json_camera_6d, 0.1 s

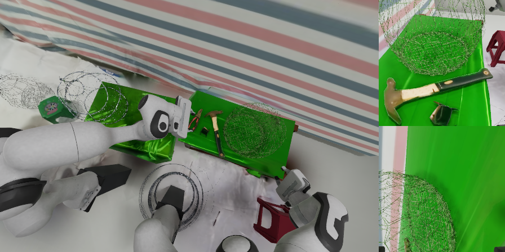R 491 259 724, -21 -60 77, 0 79 62, 78. L 13 -23 715, 69 26 67, -14 96 -23, 77. Camera 900, 0 -22 -98
{"right": {"position": [0.491, 0.259, 0.724], "rotation": [0.978, -0.131, 0.162, 0.003, 0.786, 0.619], "gripper": 0.078}, "left": {"position": [0.013, -0.023, 0.715], "rotation": [0.707, -0.069, -0.703, -0.136, 0.963, -0.231], "gripper": 0.077}}

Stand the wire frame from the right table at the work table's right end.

{"right": {"position": [0.519, 0.219, 0.732], "rotation": [0.971, -0.081, 0.223, -0.089, 0.748, 0.657], "gripper": 0.078}, "left": {"position": [0.071, -0.017, 0.738], "rotation": [0.650, -0.081, -0.756, -0.137, 0.966, -0.220], "gripper": 0.078}}
